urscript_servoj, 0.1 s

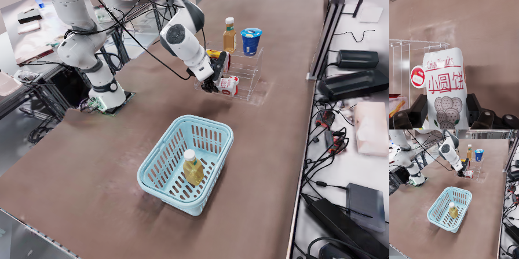R joints 7 12 0 -129 53 146 -30, 578 147 139, 19 48 -86, -4 -87 -50, 48. Camera 879 -606 743, -36 57 -74, 90 41 -12
servoj([0.1245, 0.2173, 0.0028, -2.2469, 0.9210, 2.5430, -0.5291])
rq_move(61)

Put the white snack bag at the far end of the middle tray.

servoj([0.1407, 0.1708, -0.0077, -2.2010, 0.8267, 2.4847, -0.4054])
rq_move(221)
